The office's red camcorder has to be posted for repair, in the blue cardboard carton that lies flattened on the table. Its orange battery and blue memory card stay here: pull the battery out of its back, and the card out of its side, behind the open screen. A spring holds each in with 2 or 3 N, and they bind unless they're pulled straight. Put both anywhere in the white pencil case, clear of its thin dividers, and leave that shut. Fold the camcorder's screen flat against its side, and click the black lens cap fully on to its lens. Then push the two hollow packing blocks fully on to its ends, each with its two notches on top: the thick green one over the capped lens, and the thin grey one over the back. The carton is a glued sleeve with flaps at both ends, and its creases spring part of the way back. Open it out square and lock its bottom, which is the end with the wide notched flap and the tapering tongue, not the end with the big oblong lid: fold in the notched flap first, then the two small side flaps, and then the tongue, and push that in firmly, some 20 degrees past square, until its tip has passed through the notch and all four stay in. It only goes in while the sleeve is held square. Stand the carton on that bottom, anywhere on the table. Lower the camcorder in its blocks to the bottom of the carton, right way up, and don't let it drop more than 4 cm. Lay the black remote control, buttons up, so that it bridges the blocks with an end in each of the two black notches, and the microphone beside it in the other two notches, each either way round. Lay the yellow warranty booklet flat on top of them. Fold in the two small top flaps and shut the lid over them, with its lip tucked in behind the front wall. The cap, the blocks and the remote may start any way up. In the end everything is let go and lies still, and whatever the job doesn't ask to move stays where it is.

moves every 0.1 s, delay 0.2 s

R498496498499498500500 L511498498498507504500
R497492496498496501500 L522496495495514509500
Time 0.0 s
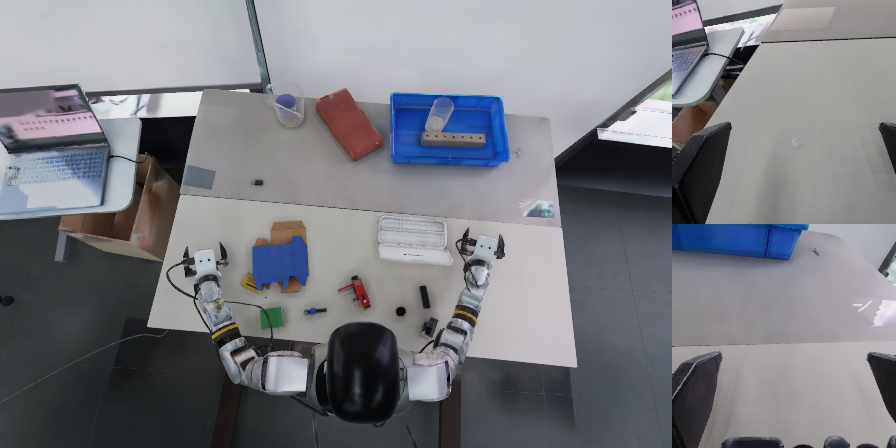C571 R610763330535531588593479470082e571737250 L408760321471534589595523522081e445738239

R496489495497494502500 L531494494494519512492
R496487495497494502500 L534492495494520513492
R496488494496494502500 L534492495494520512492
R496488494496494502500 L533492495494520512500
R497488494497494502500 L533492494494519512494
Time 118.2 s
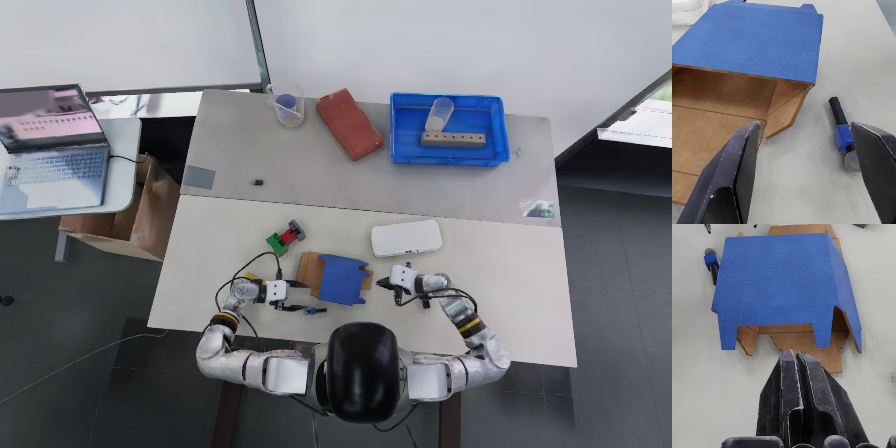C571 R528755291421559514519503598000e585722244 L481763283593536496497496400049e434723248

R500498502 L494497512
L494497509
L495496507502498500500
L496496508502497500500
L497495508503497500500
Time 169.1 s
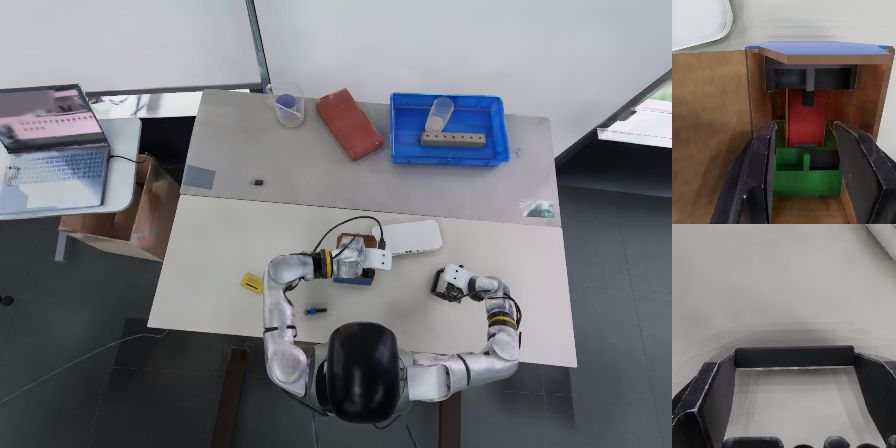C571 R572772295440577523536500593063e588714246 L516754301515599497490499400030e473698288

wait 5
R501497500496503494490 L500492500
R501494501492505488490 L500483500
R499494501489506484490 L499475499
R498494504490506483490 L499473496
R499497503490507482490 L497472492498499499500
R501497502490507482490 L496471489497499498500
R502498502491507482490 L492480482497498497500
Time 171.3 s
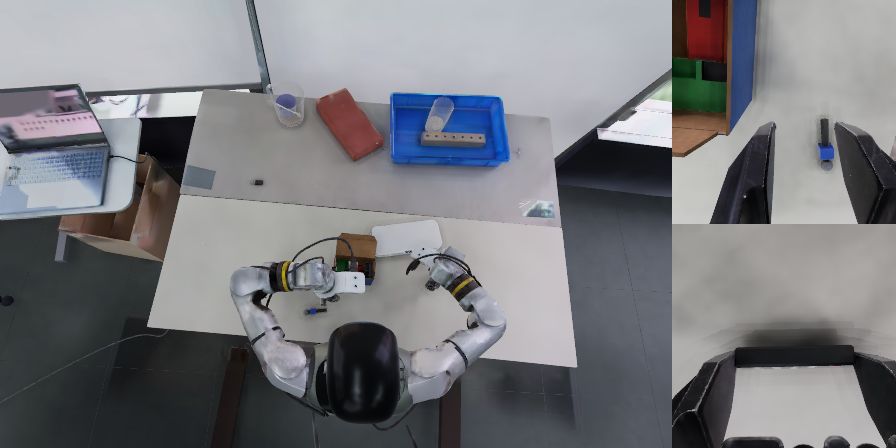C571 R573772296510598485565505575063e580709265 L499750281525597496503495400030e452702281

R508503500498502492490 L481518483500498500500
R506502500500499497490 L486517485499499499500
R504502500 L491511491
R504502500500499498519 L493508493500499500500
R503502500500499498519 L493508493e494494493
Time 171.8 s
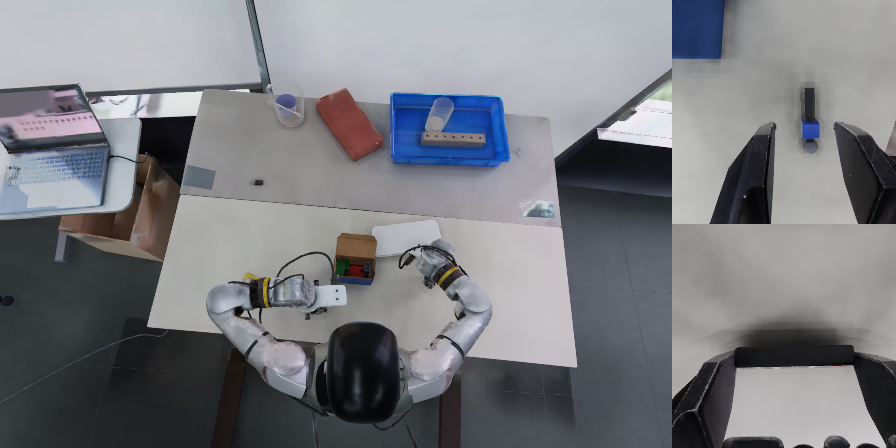C571 R573772296519596479570502572063e575710271 L490756277526597500507498400030e442703273

R502501500500499498516 L491510492499498501500e492493491
R498497505 L492509492
R499497505 L495508490
R499497505 L493508493499499500500
R499498504 L494508492
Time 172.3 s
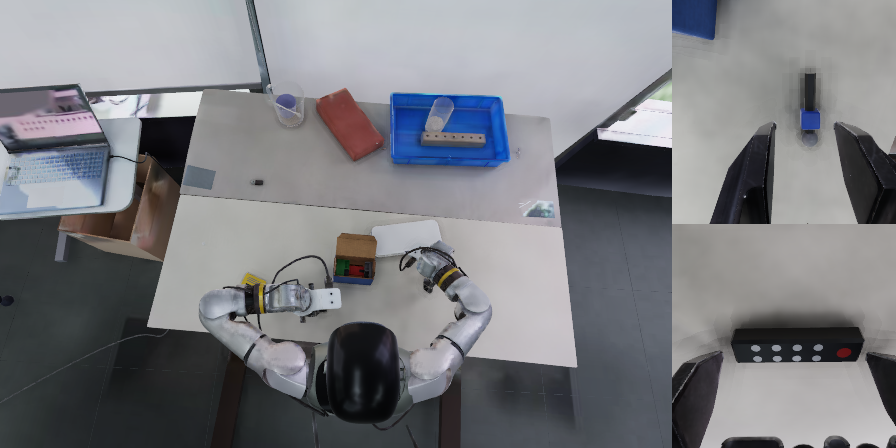C571 R575773295521595478570501572081e575711271 L487758276525597503509501400030e439701270

R499499502 L494507492
L497505493
L498503494
L500502493
L500502493497500500500
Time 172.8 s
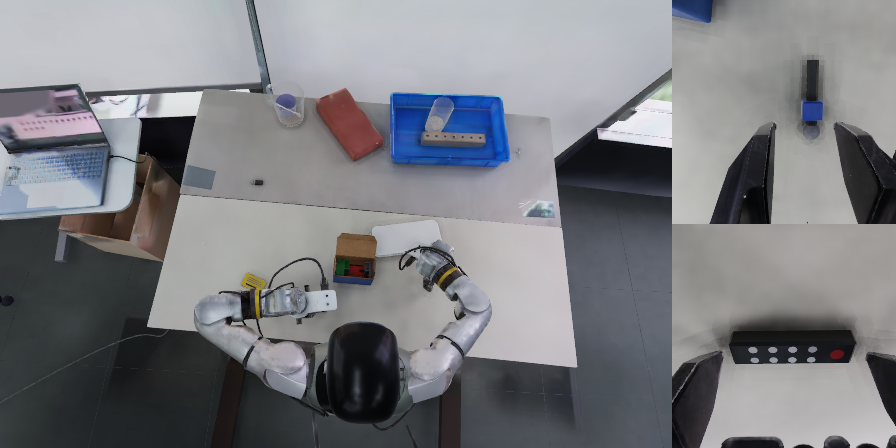C571 R575773296521595479569501572081e575711271 L485760276525597504510502401030e437701267

L500503493497499500500
L499503493497499500500
L499502495
L499501497
L500500498
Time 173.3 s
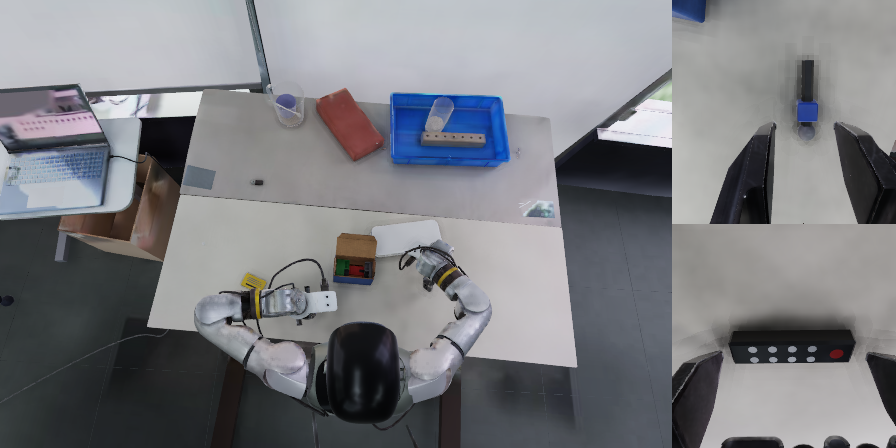C571 R575773296521595479569501572081e575711271 L485760275525597503511500401030e437702267

hold
hold
hold
hold
R500489500500495501494 L507513499
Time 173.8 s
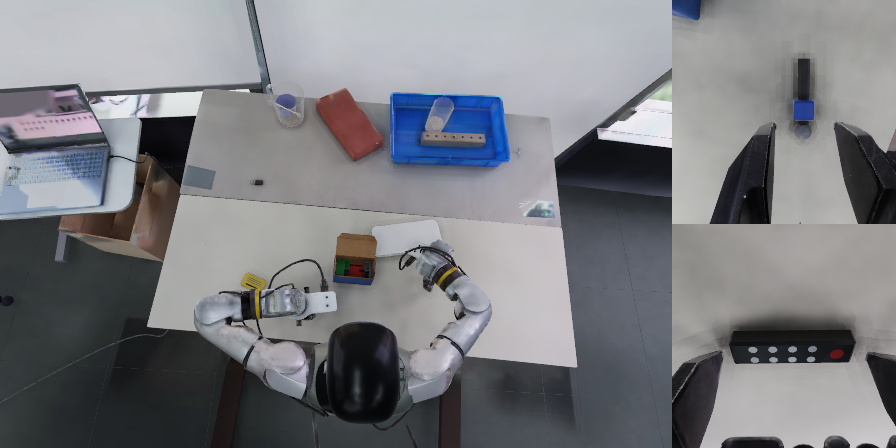C571 R575773296521595479569501572081e575710271 L485760275525597502511499401030e438703268

R500478500500490503494 L513526499
R500480500499484504492 L513532500
R499489498498480504495 L508530505
R498496498498478504495 L503518506
R499496499499477504500 L501508505
R499497499499477505495 L499501503502500501469
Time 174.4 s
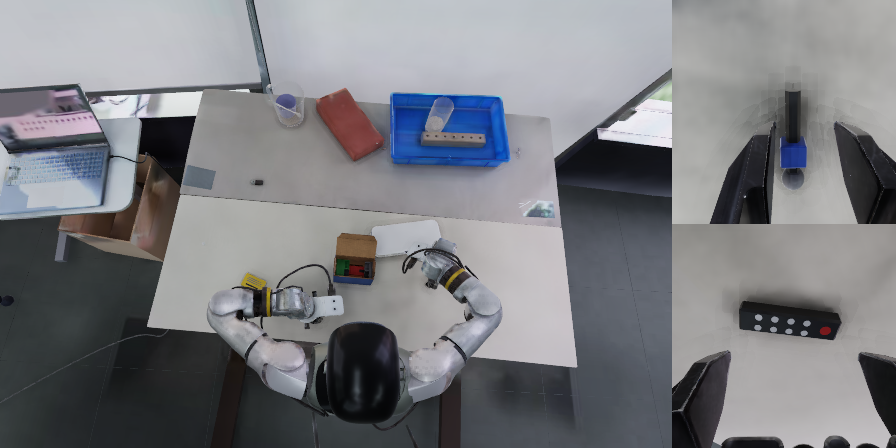C571 R574766297521596484551503586071e578704268 L490771273526597500510497401030e441711271

R499497500499477505500 L500500502501501501469
R498498500499481505495 L500490501500501501483
R498499500499485504500 L500482500500501500492
R499499499499489503500 L501477500500500500492
R500499499499491502500 L501479500501500499492
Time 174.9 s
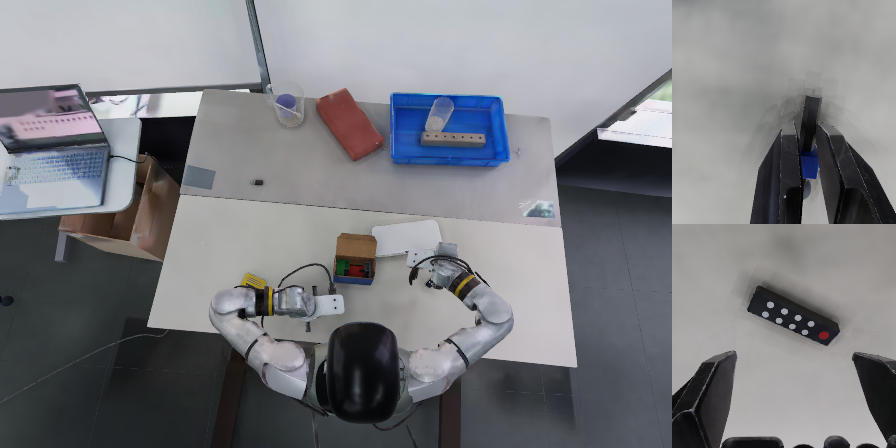C571 R574764297518598490524506597064e582701265 L490769274525597501510499401008e441711271

R501499499500493501500 L501483499
R501500499500496501500 L501489500
R501499499500491502500 L501494501e501491503
R500499499499484503500 L500498501e501492503
R499498499499479504492 L501499500
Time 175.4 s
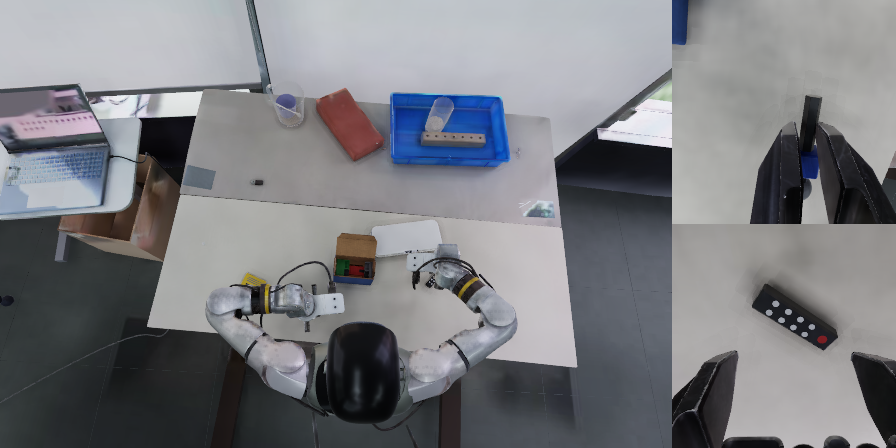C571 R573764297517598492512506599064e583700263 L490763274525597502510499401008e441706272

R499498499499478505492
R499498499499478505491
R499498498499478505495
R499499498498478505494
R500499498498478505500
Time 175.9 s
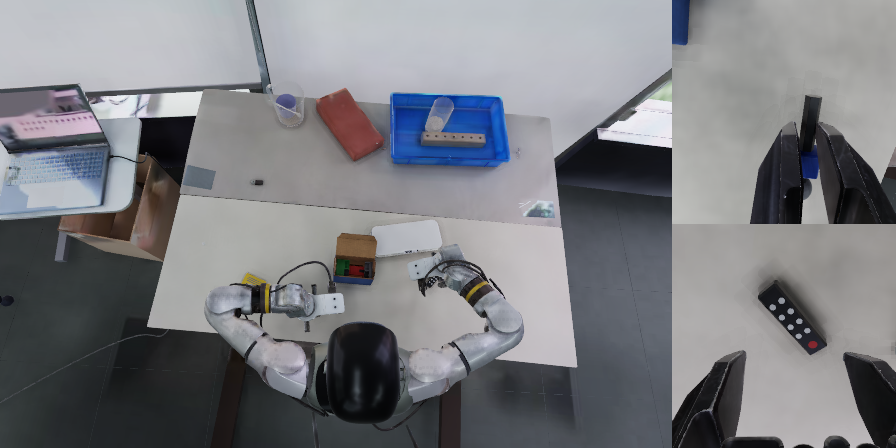C571 R573762298513599497480506598052e585698260 L490763274525597502510499401008e441705272

R500499498498478505493
R501498498499479505495
R500498498499479505493
R500498498499479505495
R500498498499479505493
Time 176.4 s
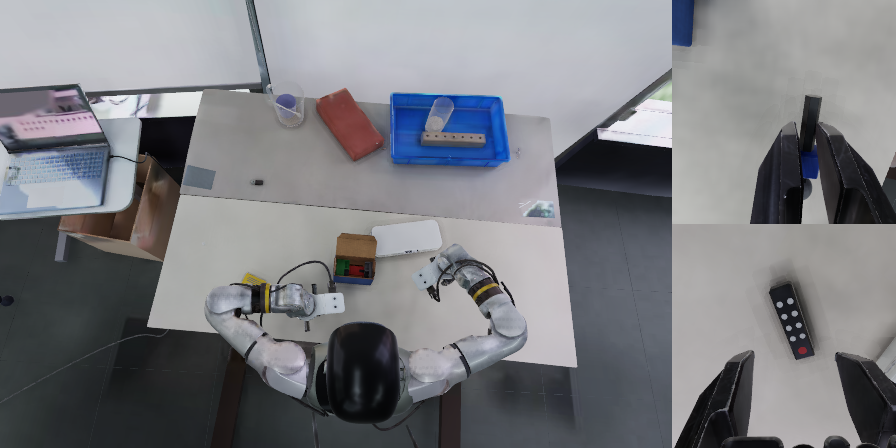C571 R572761298507600499448504586043e586697258 L490763274525597502510500401008e441705272

R500497499499479506495
R500497500499486504500
R499498500500494503500
hold
hold
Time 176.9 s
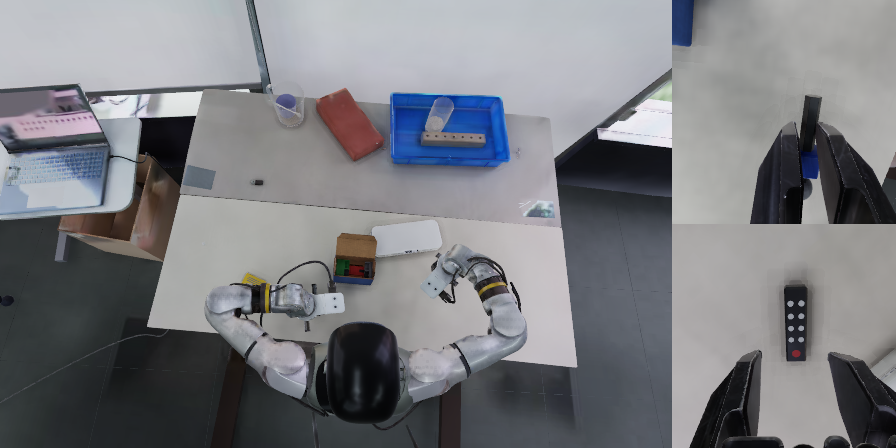C571 R572760297502600499428502570037e585697259 L490763274525597502510499401008e441705272

hold
hold
hold
hold
hold
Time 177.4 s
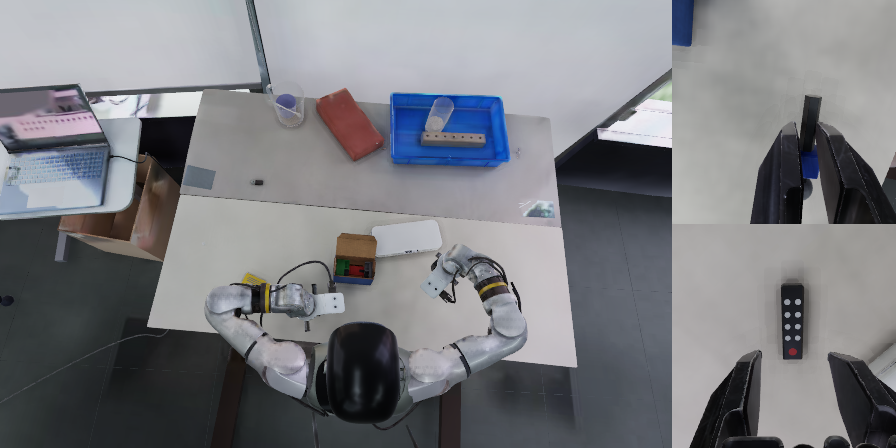C571 R572760297501600500428501570037e585697259 L490763274525597502510499401008e441705272

hold
hold
hold
R501514501500499500500
R501529501
R502535501
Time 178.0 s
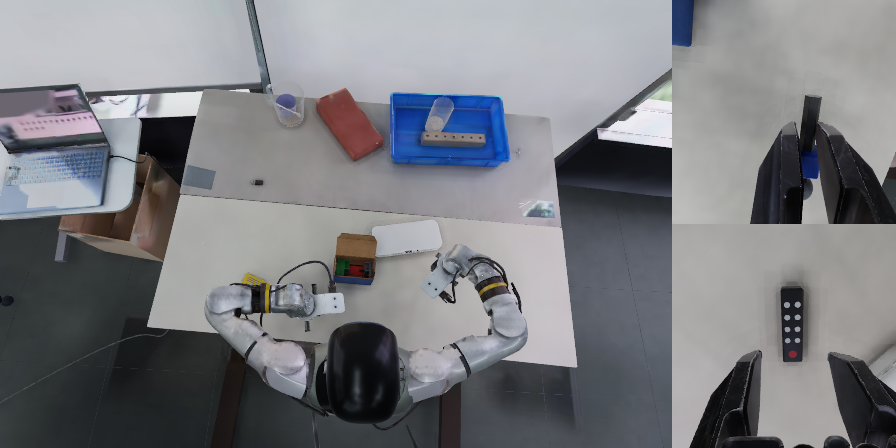C571 R572761297499600500429500570037e585698259 L490763274525597502510499401008e441705272

R503532501
R503519501
R503509501
R503502500500499498464
R502502499499499498464
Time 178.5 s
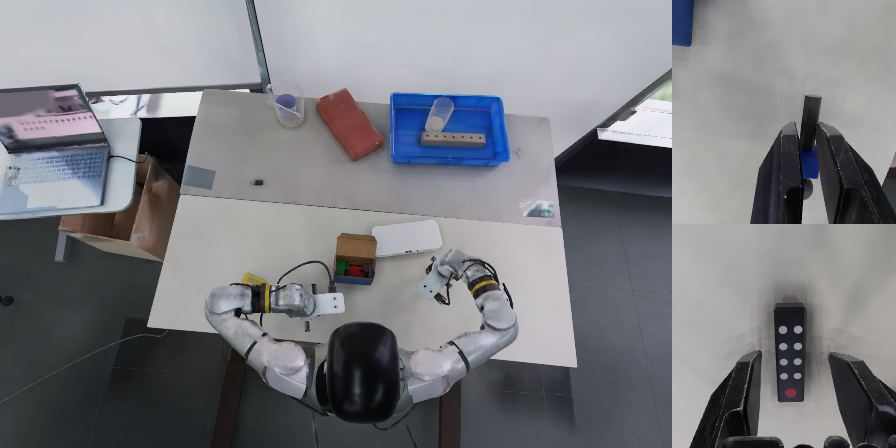C571 R572772298499600500428499570037e584702261 L490763274525597502510499401008e441705272

R501502499499499499478
R500502499499499499485
R500502499500499499485
R500502499500500499485
R497481499499501499490
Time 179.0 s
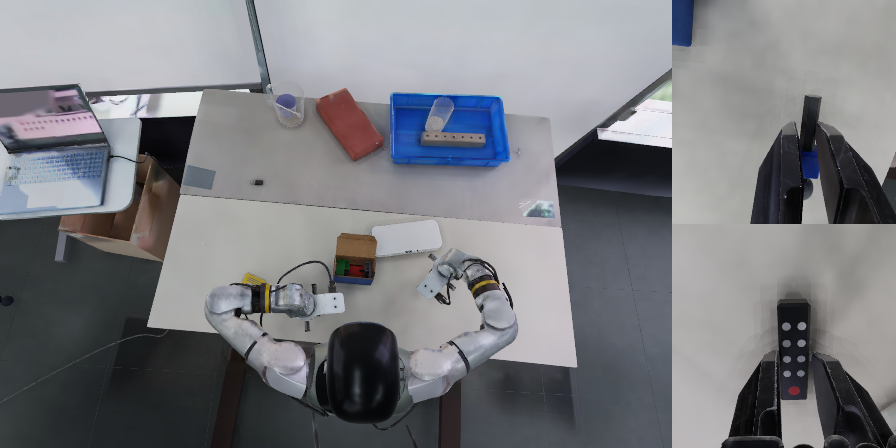C571 R572772298500600500428500569016e584702261 L490763274525597502510499401008e441705272

R493460499498504500490
R477449499496510500490
R462452500495516500490
R453457499494520499490
R453458498493522499490
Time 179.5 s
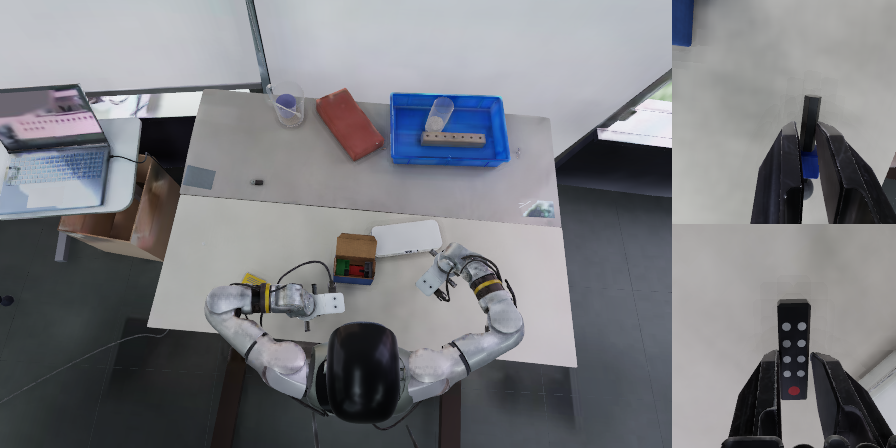C571 R567758298503600496434505575016e583697262 L490763274525597502510499401008e441705272

R453459498493522498490
R455460498493522498490
R457468499493522498490
R461475499494522498490
R471484500496516499490
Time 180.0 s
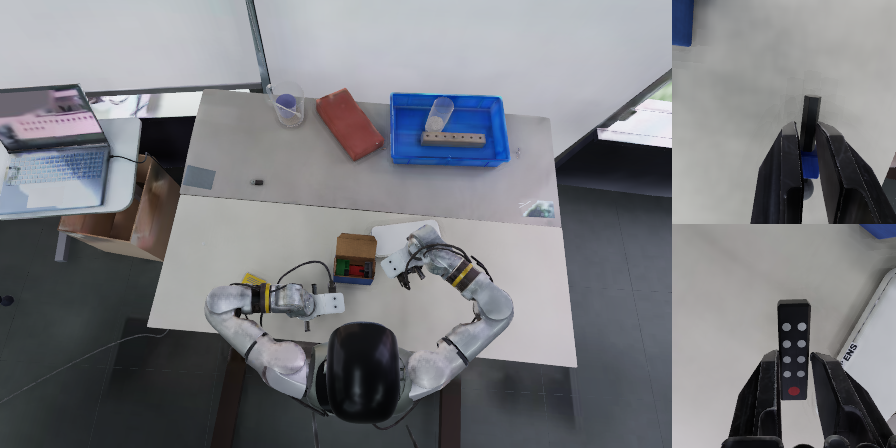C571 R546742299504599485460516590016e576692271 L490763274525597502510499401008e441705272

R472489500496517499490
R468493500495518499490e468487514
R473494501496514499490e473486511
R476496501496515499490
R477498501496515499490
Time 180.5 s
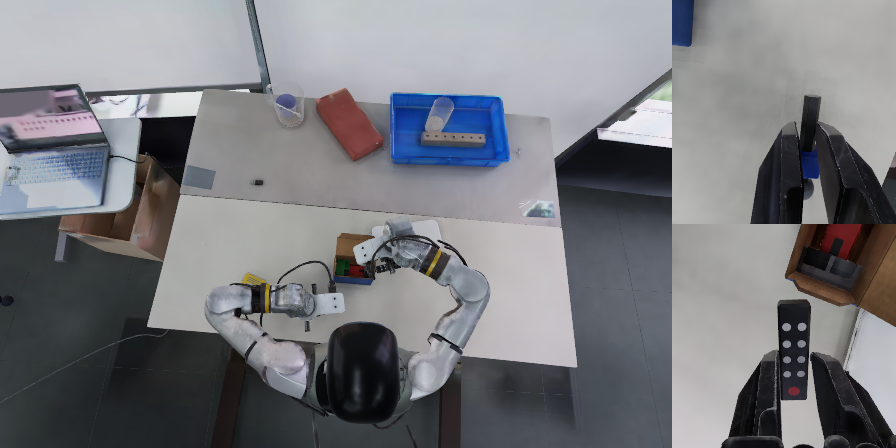C571 R532737299502597477481523595016e564689279 L490763274525597502510499401008e441705272

R472496501497513499490
R483495503499510499490
R486495503499508500490e483489501
R487495503499508500490e483487499
R485496501498507500490
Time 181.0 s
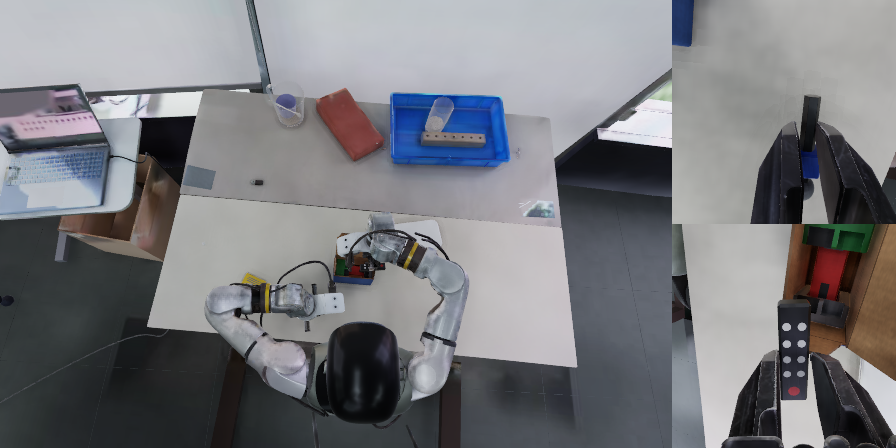C571 R524738299501596472498528596016e554687282 L490763274525597502510499401008e441705272

R488498501498506500490
R490497502500505500490
R491496502500505500490
R490495502500505500490
R489495502500505500490e487491498
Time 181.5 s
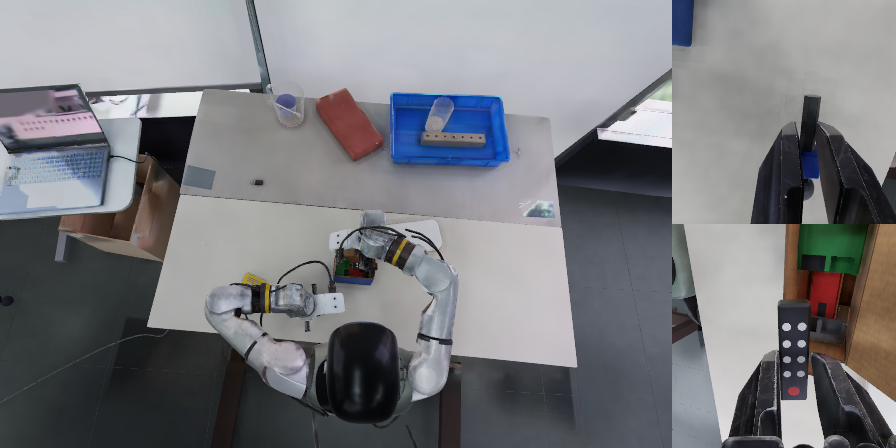C571 R519738299500595469506531595016e548684282 L490763274525597502510499401008e441705272

R492495502500503501490e489490497
R496497502
R499498502
R499497503
R499496502
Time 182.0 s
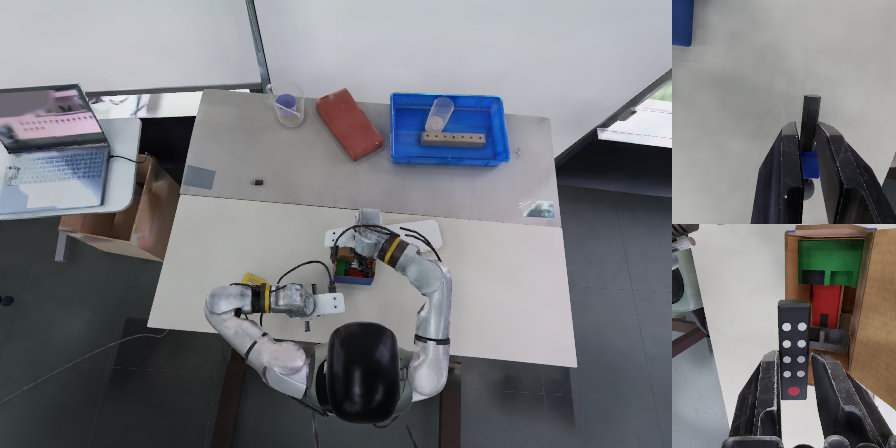C571 R516738299498594467510533594016e544683282 L490763274525597502510499401008e441705272

R499496503
R499497502
R499498501
hold
hold
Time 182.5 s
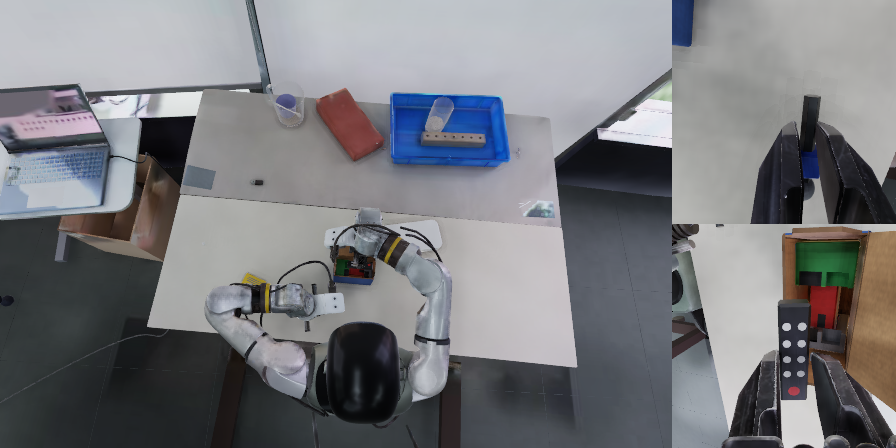C571 R516737300498595468510532594016e544683282 L490763274525597502510499401008e441705272

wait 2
R499513500
R498523500
R498522500
R498518500
R498517500
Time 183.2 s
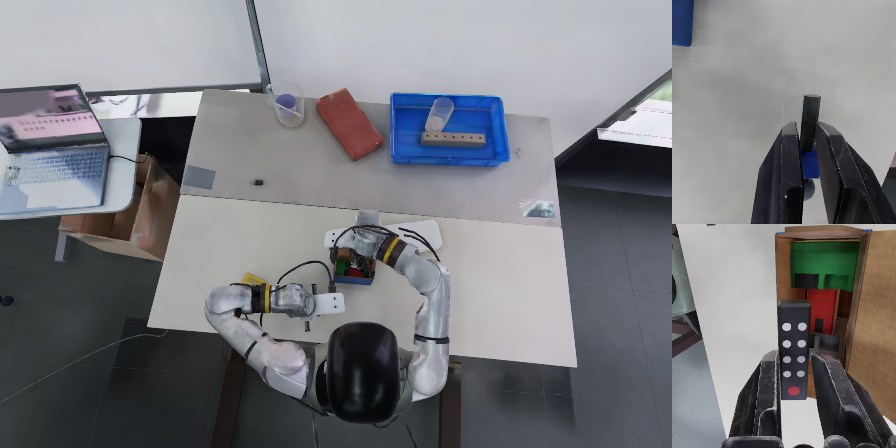C571 R516742300498595468510532594016e544685283 L490763274525597502510499401008e441705272

R498518498
R498513498
R498511498
R499510497
R499510496
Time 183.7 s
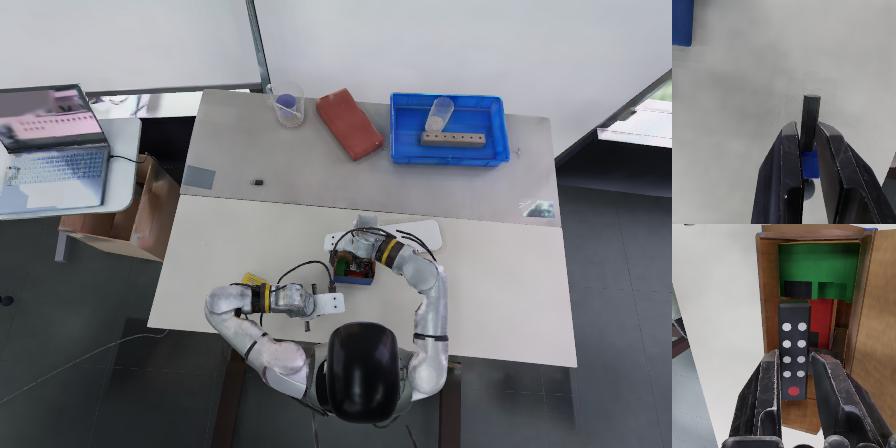C571 R516748300498595469510531594016e544689284 L490763274525597502510499401008e441705272

R499510496
R499510497
R499509497
R498506497
R498503497
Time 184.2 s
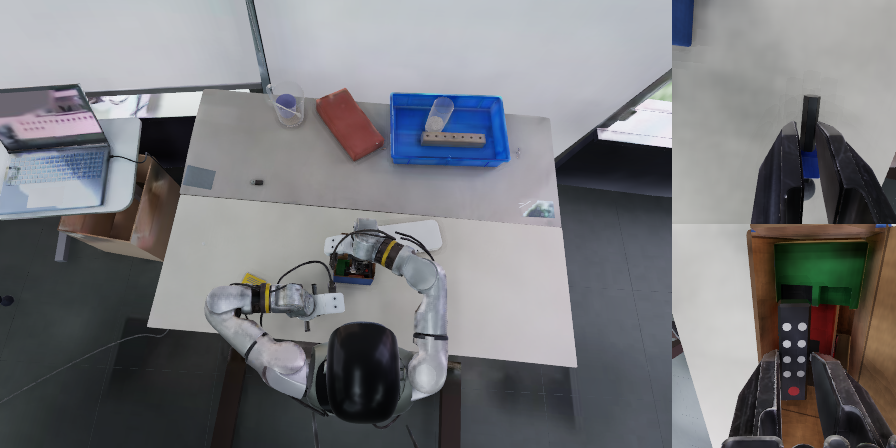C571 R516752299498595469510531594016e544691284 L490763274525597502510499401008e441705272

R498502497
R499502498
R499502498
R499502498
R499501499
hold
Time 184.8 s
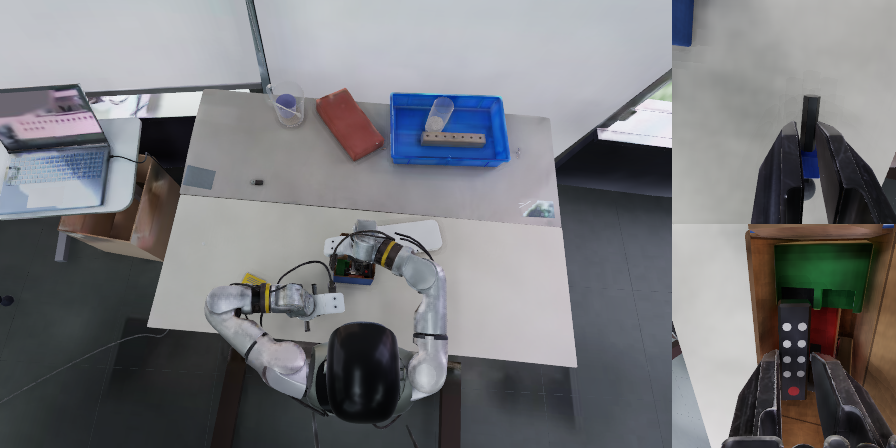C571 R515752299498595468510532594016e544692284 L490763274525597502510499401008e441705272

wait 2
R500506499
R500511499
R500510500
R500505501
R501501503
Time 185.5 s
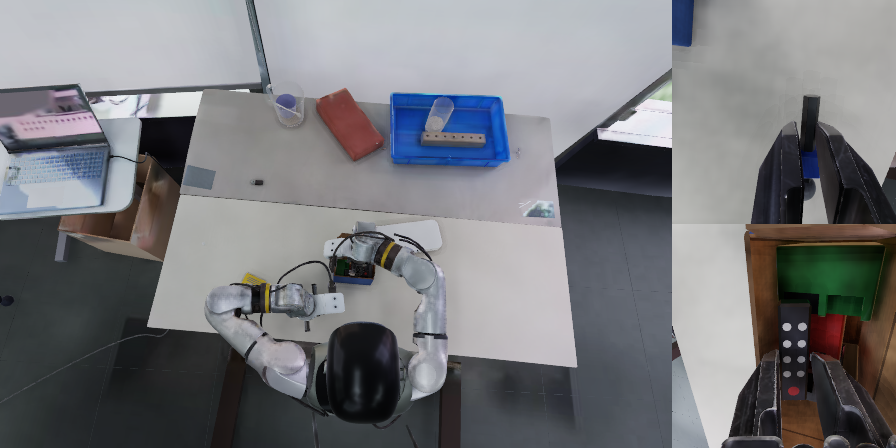C571 R515755298497594467510533594016e544694284 L490763274525597502510499401008e441705272

R501501504
R501501504
R502501503
R502501502501501499514
R502501502501501499505
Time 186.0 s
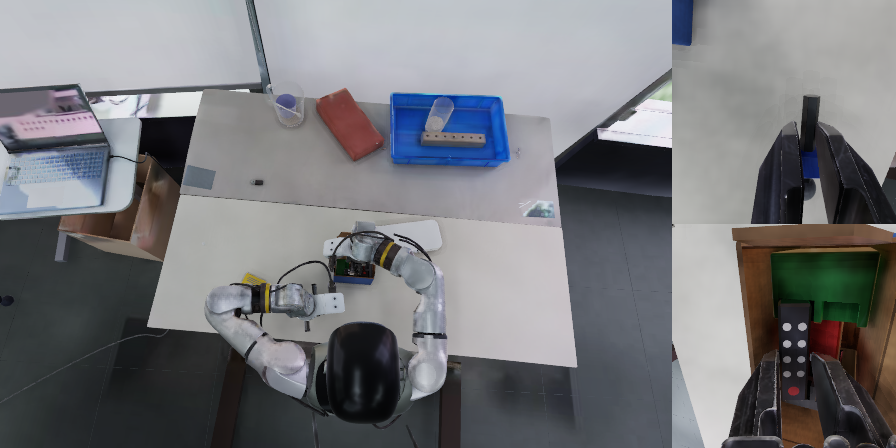C571 R515755298497595467509533594016e544694284 L490763274525597502510499401008e441705272

R502501502
R502500501
R502500501
hold
hold
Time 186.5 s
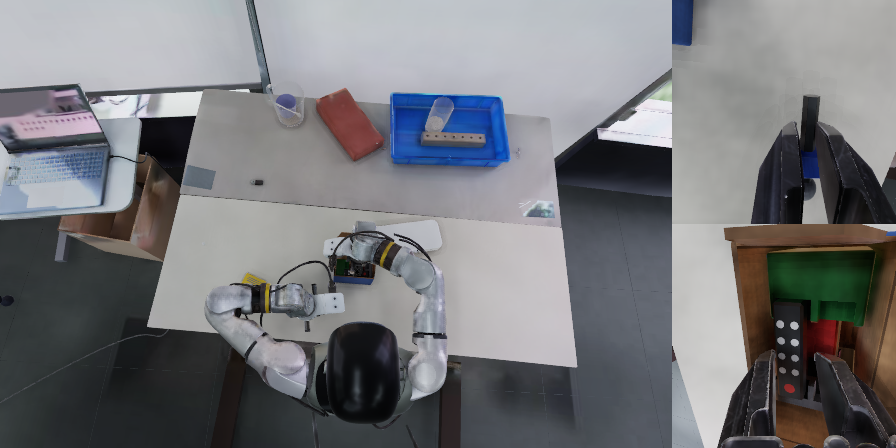C571 R515756299497595468510532594021e544693284 L490763274525597502510499401008e441705272

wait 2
R500491503
R500482506
R500469506
R500462504
R501461502
R512469499502501506500
R524475499505502512500
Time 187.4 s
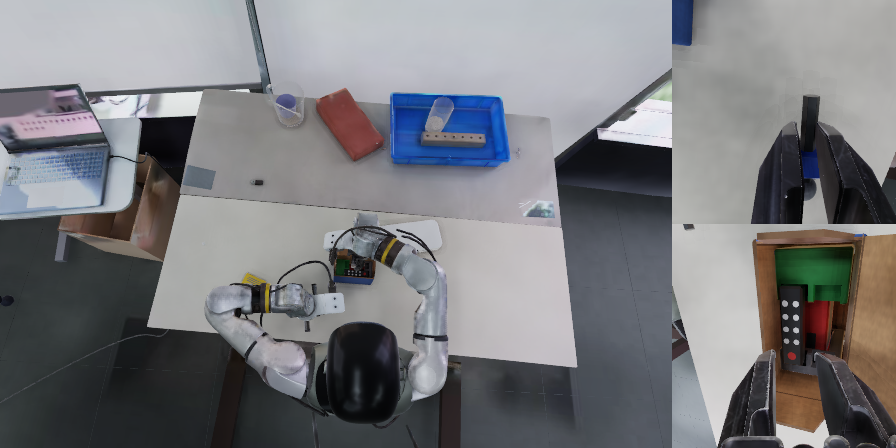C571 R515743301497595469510531594021e547688282 L490763274525597502510499401008e441705272

R533486498507502517493
R530497495508499519493
R517502495505498514500
R516502497507498515500
R521502498508498517500
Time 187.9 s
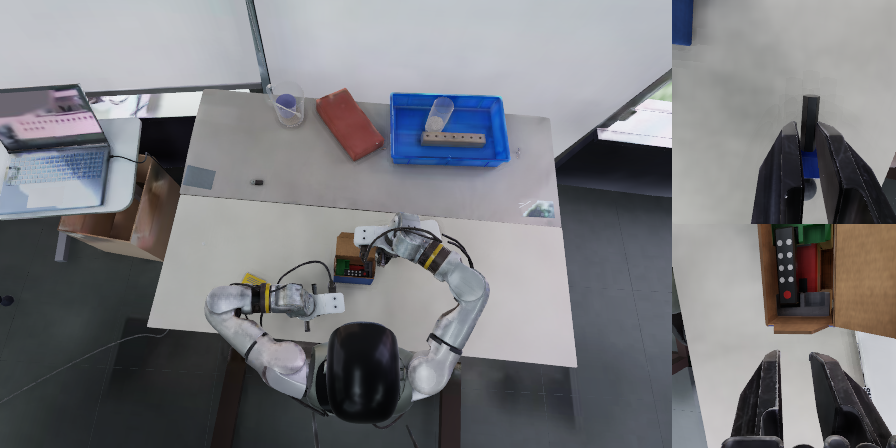C571 R531738301478595480512523597015e566684276 L490763274525597502510499401008e441705272

R520500500507500514500
R513499500507497512494 L504488507
R514500501507498513494 L509475513502501500493
R522501501507500514500 L511469515
R519500501508499515500 L512469515501501499493
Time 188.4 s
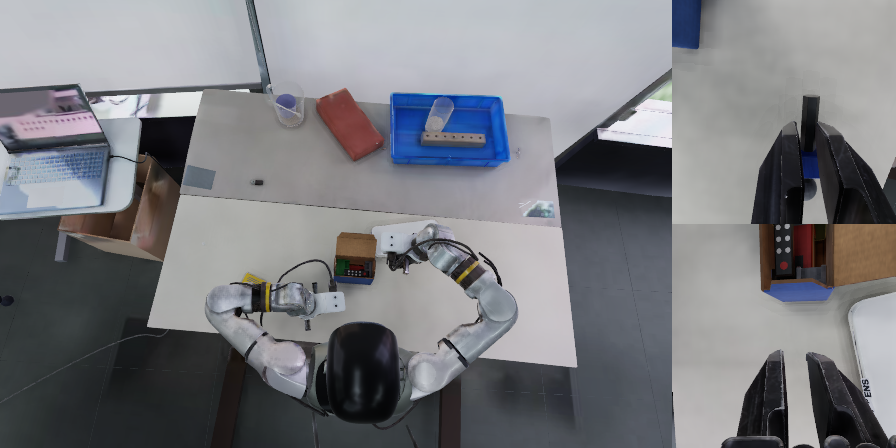C571 R541740300460591489510516598008e579687266 L492759277526597504509502400008e443702274

R521498503509499515500 L513469518501501499493e511474508
R522498503509500514500 L513471518501501499493e511473507
R521498504509500515493 L516475520502500499493
R522498503509500516493 L519478521502500499493
R522497504509501516500 L519478523503501499493
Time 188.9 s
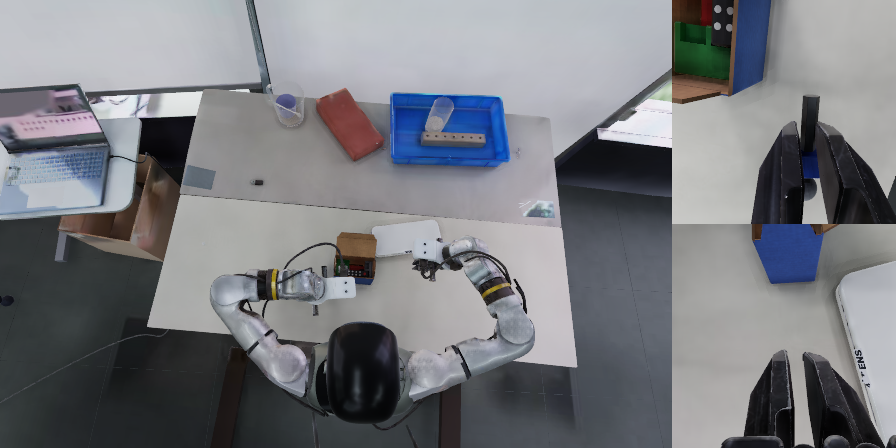C571 R552742299444583499510508599000e586690256 L498746284527596507506506400008e449692278

R513494504507500510500 L519477526504501499493
R504494504505500506500 L520476528506500499493
R499495502502500503500 L521477527506500499493e520480504
R499496502 L514484519505499499493e513482500
R499497501 L512494517504500499493
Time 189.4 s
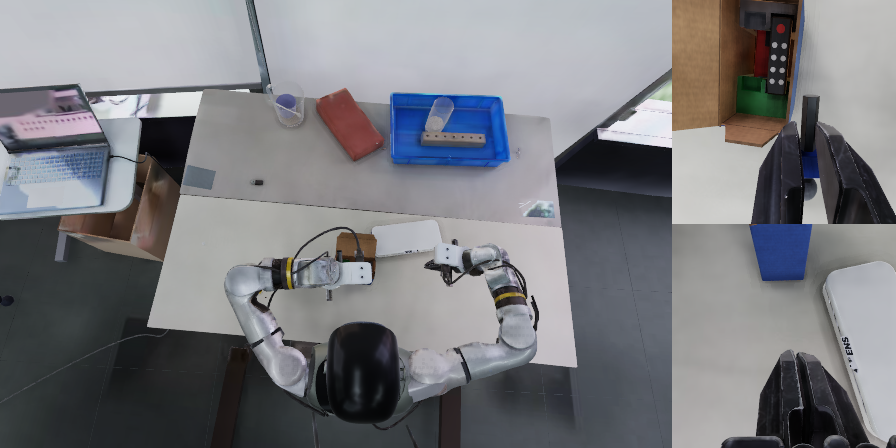C571 R558742300435576505509501600000e587693253 L507737293527596511502511401008e457687282

R499497501 L512502513504500500493
R499498501 L514501515505500500493
R499499501 L512500514505500499493
L510499514505500499493
L509498512504500499493
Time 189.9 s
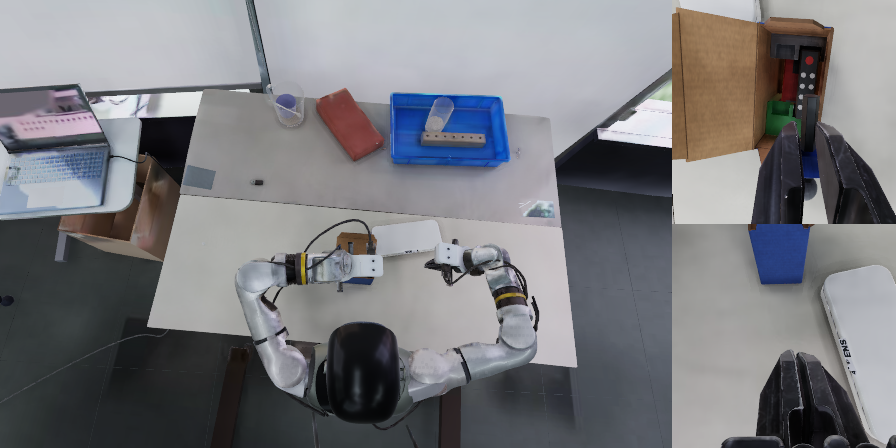C571 R558741300434575506510501600000e587693253 L512737297527595515501515401008e462684283

L508499510503500499493
L507498510504499499493
L508498510504499499493e507495500
L506498509503499499493e506494500
L504498506
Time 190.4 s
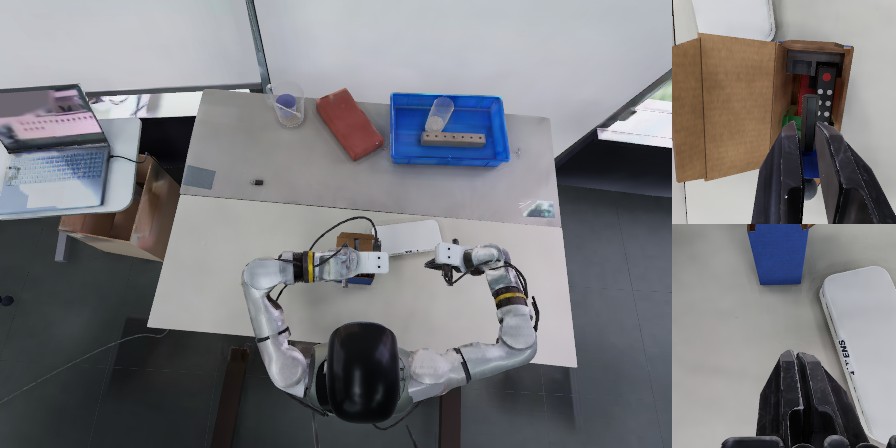C571 R558741300434575506510501599000e587693253 L516738300527594519500519402008e465684284

L502498504
L502496503
L502496503
L502496503
L502497502
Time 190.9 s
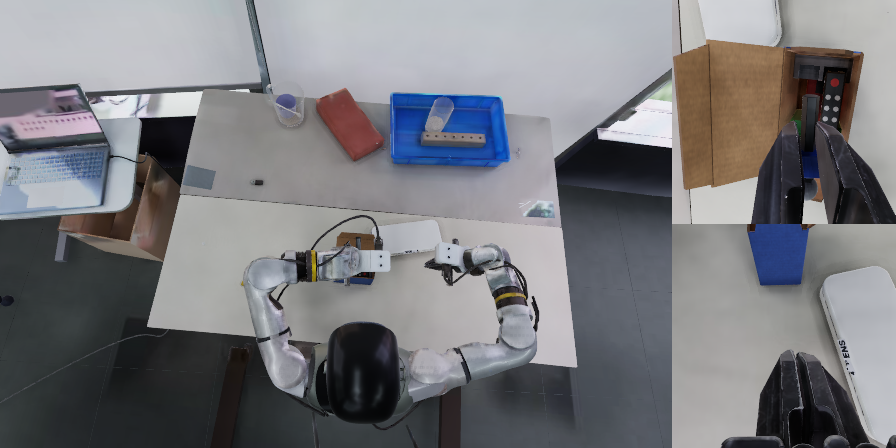C571 R558741300434575506510501600000e587693253 L516738301527594519500520402008e466683284

L502498501
L501498501
hold
hold
hold
